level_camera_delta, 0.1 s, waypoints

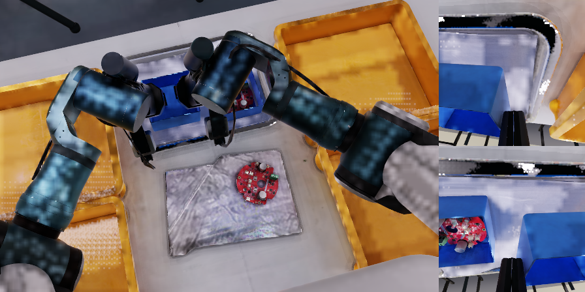R -39 786 420, -22 92 33, -95 -12 -29, 0. L -167 783 385, 3 92 39, -97 12 -21, 0. Camera 875, 0 94 35, 100 0 0

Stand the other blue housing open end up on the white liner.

R494507497499497506500 L510506502502502495500
